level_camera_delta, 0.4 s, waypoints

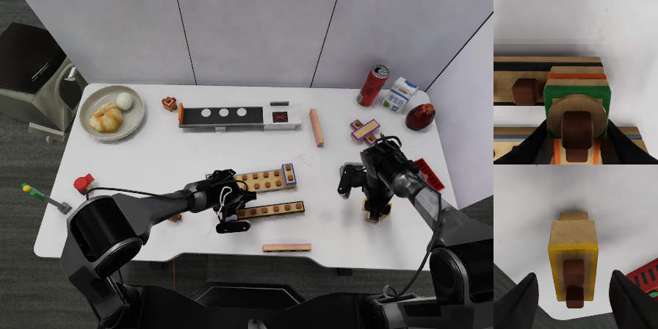R 328 749 235, 32 94 -13, 36 1 93, 49. L -57 815 257, -3 98 17, -99 -1 -12, 31. Camera 859, -1 91 42, 100 1 0

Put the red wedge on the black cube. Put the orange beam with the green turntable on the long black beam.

R500500500500500500501 L495492508500500499469
